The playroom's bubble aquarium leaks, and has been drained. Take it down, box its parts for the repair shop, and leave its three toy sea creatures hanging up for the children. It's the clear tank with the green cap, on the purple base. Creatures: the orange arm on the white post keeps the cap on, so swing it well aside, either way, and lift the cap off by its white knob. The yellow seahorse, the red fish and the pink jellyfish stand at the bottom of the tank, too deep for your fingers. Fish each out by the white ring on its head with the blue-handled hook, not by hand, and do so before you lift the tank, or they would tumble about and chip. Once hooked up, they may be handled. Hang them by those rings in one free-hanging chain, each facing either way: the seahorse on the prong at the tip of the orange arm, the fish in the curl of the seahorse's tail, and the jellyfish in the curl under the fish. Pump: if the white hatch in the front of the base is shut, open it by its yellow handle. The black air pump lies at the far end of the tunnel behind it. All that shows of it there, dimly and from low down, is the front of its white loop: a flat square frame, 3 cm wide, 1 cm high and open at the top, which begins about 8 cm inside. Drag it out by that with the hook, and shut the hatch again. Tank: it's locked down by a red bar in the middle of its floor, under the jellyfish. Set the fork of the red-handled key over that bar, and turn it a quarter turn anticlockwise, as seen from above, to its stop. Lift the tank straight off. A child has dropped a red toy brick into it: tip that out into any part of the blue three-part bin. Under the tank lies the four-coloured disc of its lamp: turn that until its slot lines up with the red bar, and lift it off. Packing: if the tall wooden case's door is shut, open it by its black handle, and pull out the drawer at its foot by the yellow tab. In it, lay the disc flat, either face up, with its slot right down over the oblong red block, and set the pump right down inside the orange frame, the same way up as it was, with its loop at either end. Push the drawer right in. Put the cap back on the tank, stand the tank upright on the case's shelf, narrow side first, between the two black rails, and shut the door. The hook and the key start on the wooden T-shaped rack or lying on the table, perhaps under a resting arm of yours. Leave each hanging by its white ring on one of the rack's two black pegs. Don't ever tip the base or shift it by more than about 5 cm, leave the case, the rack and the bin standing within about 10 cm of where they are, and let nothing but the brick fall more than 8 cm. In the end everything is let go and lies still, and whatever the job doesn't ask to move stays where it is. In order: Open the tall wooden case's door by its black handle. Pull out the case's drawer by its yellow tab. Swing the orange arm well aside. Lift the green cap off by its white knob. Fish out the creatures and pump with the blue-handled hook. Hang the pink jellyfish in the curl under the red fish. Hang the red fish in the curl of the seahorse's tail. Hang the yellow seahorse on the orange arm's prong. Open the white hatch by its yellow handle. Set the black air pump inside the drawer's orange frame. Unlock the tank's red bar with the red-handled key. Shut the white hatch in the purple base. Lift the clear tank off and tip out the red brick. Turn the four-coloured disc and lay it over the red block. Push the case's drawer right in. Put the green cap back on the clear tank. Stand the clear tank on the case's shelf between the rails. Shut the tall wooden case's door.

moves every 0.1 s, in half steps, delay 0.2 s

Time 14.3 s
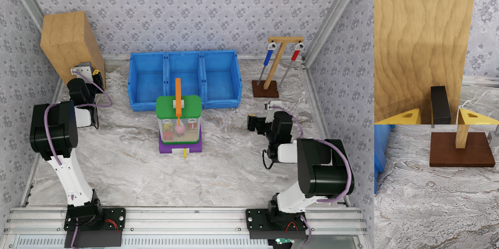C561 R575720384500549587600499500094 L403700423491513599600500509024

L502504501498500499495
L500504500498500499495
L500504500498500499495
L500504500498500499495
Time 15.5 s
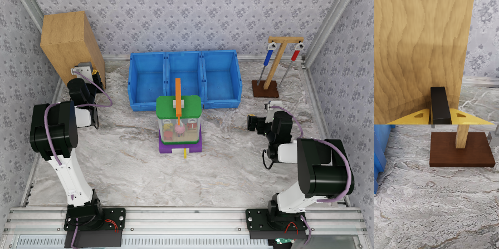C561 R575720384500549587600499500094 L403700423492513599600500509011

L500504500
L500504500
L500504500
L500504500
L500504500
L500504500
L500504500
L500504500
L500504500
L500504500
L513500482501516503500
L523496463504534505500
L523498439502546505500
L523500419502552505500
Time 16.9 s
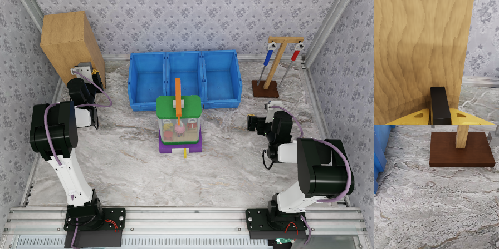C561 R575720384500549587600499500094 L403700423494513599600500506012

L517502413499550506500
L512504413499546506500
L506510416495544504500
L503514417494544503500
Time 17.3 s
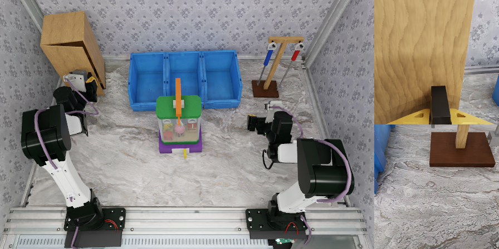C561 R575720384500549587600499500094 L402700414515512598599500485011

L508512436494534503500
L502510444494526503500
L496510450493520501500
L489510450493518501500
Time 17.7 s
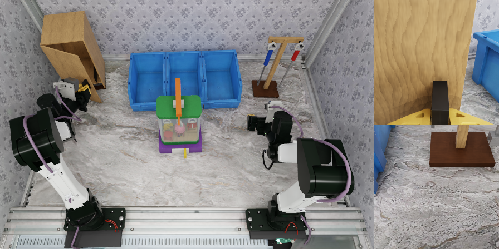C561 R575720384500549587600499500094 L400701405532512594595500468010

L494510458493514501500
L493506468495510502500
L491502475495506502500
L489500478495504502500
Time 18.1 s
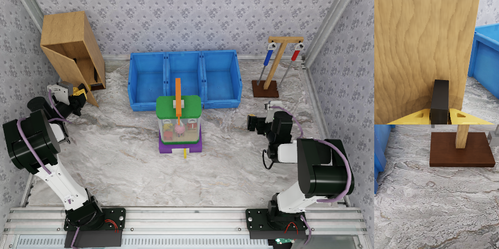C561 R575720384500549587600499500094 L397701401540512591592500460011

L486498481
L484496484496500503500
L483496486
L485498489499494502500
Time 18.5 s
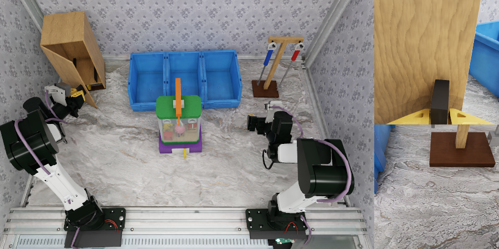C561 R575720384500549587600499500094 L396701399543513589590500457011

L488500493499490502500
L488500493499490502519
L488498493499490502519
L492498493499492502510
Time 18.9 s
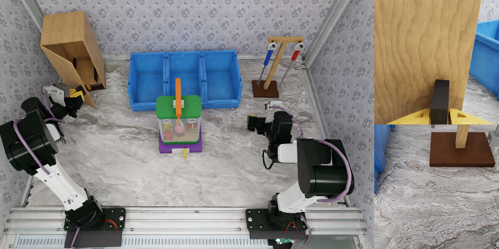C561 R575720384500549587600499500094 L395701399544513589590500456015

L498498495
L501498494
L501498494
L502498492
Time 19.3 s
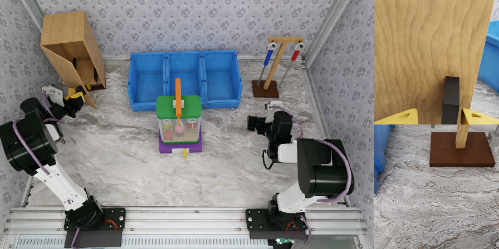C561 R575720384500549587600499500094 L394701399542513590591500458029

L501498494
L502498492
L504498493
L504498493
L504498493
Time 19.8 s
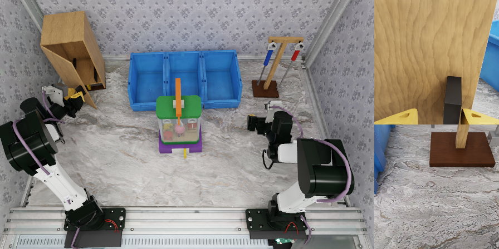C561 R575720384500549587600499500094 L393701399541514590591500459029

L505498491
L505498491
L504496493
L504494493
L504494493
L504494493
L504494493
L486488472503494504500
L467482449504488505500
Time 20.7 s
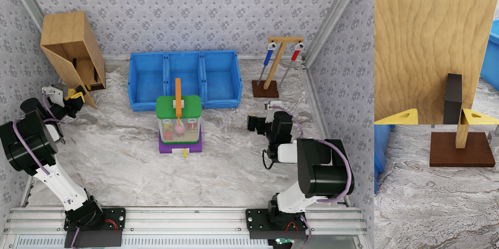C561 R575720384500549587600499500094 L394702399541514590591500459029

L466482454506488506500
L489480462509478508500
L518480469511470509500
L547482462512460507500
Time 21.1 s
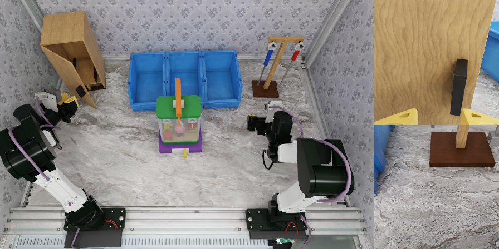C561 R575720384500549587600499500094 L388700392533514593594500467029

L560476467517454507500
L544474479517460507500
L536484493512458502500
L536492502510452499500
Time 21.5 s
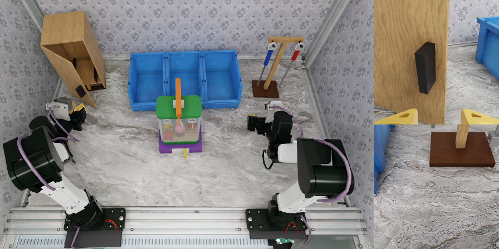C561 R575720384500549587600499500094 L398702384518515597598502481029

L545500502506454497500
L529498530506456497494
L499490559509454496494
L488490578510458494488
